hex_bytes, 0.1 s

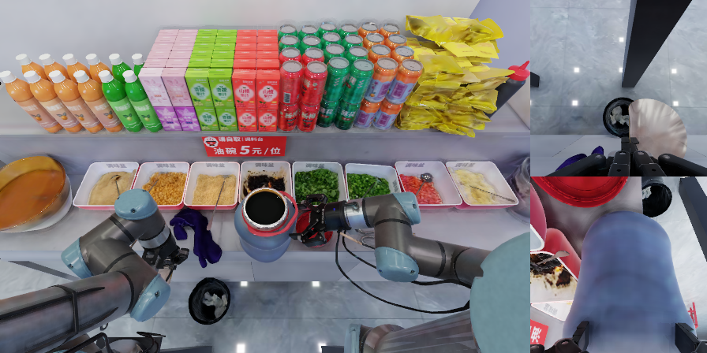R 78 681 292, -80 58 14, -17 0 -99, 88. L -284 778 191, 0 98 -18, -100 0 0, 2. Camera 882, 0 83 55, 100 0 0

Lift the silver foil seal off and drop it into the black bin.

8008008008008008000008008008007FA7FE7FD87B
